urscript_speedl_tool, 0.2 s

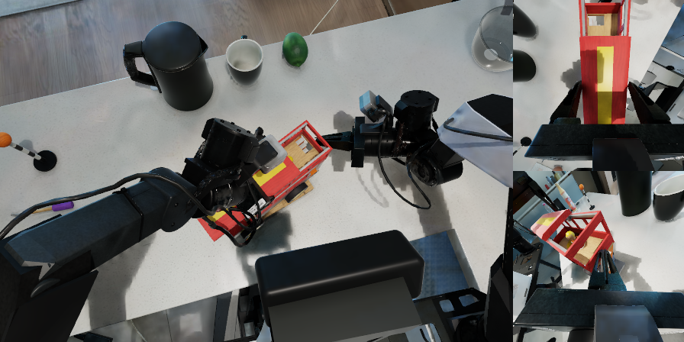R 136 662 244, -96 26 11, 23 49 84, 0. L 0 601 147, 40 86 31, 61 0 -79, 76. Camera 816, 0 96 27, 100 0 0

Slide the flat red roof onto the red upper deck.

speedl(in_tool([0.000, 0.000, 0.000, 0.00, 0.00, 0.00]), a=5) # right
rq_move(255) # right
speedl(in_tool([0.025, -0.003, 0.015, 0.00, 0.00, 0.00]), a=5) # left
rq_move(167) # left
